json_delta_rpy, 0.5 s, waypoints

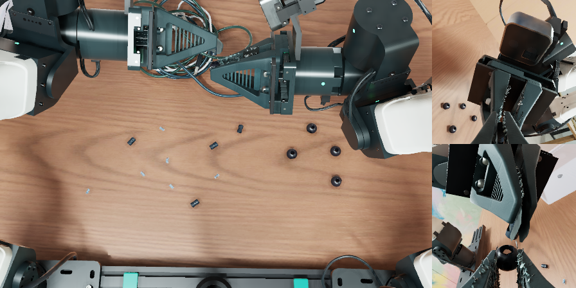R 251 -2 184, 4 100 -4, 80 -6 -59, 14. L 278 16 208, 3 -99 -13, -57 -13 81, 6. Camera -8 -9 685, 32 2 -95, 3 -100 -1

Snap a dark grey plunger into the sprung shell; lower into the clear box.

{"right": {"position": {"x": 0.6, "y": 4.1, "z": 3.1}, "rotation": {"roll": 0.4, "pitch": -1.0, "yaw": 0.0}, "grip": 0.08}, "left": {"position": {"x": -1.4, "y": 0.1, "z": 4.5}, "rotation": {"roll": -0.3, "pitch": -1.2, "yaw": -0.1}, "grip": 0.00}}
